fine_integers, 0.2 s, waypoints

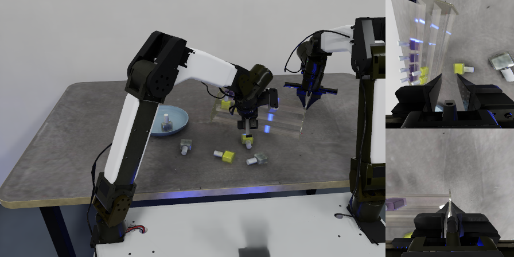R 417 -314 79, 17 -8 -98, -46 -89 0, 4. L 332 -89 84, 52 -26 -81, -81 12 -57, 34. Camera -478 156 581, 84 -7 -53, -9 -100 -1
41669,-31408,7915,29993,-7290,2871,385,33202,-8859,8385,-17471,21485,-8198,3376

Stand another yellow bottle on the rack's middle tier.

41681,-31406,7936,29994,-7265,2894,0,31988,-8675,8161,-15262,22854,-7096,3442
